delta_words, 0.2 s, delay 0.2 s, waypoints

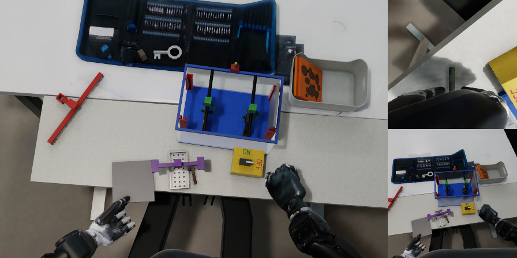R 234 1266 191, 15 95 26, -73 -7 68, 22, tips -33 89 167, -36 135 178, -33 94 115, -52 95 112, -70 99 108. L -169 1276 147, 60 1 80, 0 100 -1, 4, tips 4 96 162, 5 128 172, 14 99 111, 32 102 111, 50 107 111. Camera 1279, 0 97 25, 100 0 0

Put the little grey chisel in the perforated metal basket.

R left 2 down 11 near 1 tipaway 0 close 22t500504499i501492497 L left 2 ccw 1 close 4t500500500i500501500
